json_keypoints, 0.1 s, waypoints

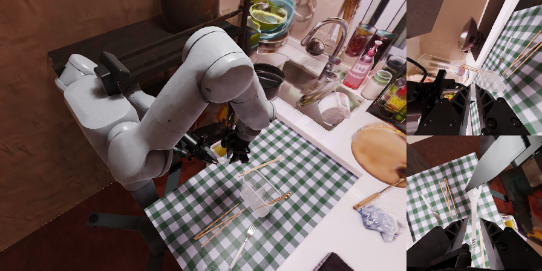R 300 -230 231, -25 10 -96, 38 92 0, 23. L 249 -210 249, 32 -90 -30, -39 17 -91, 8. Camera -65 -520 966, 39 48 -79, 78 -63 0
{"right": {"points": [329.9, -242.8, 346.9, 292.3, -250.1, 231.2, 308.6, -210.5, 231.3]}, "left": {"points": [210.2, -102.0, 285.5, 243.3, -207.4, 236.6, 254.1, -212.0, 261.7]}}

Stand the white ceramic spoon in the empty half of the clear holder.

{"right": {"points": [332.5, -242.9, 358.6, 294.6, -251.6, 243.0, 311.3, -210.9, 242.8]}, "left": {"points": [208.7, -102.2, 284.5, 244.5, -208.2, 240.1, 252.3, -211.3, 258.3]}}
